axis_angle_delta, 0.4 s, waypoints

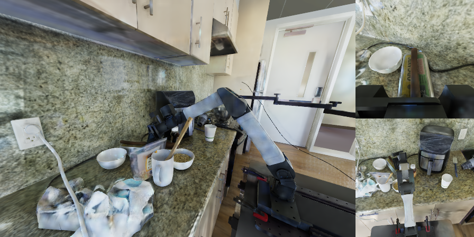R 599 76 79, 76 42 -50, 45 -89 -7, 39. Camera 127 526 392, 52 -81 -26, -84 -54 2

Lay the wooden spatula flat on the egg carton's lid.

position: -3.4 -2.6 4.9; rotation: -0.30 0.62 -0.72 6.8; gripper: 4.1
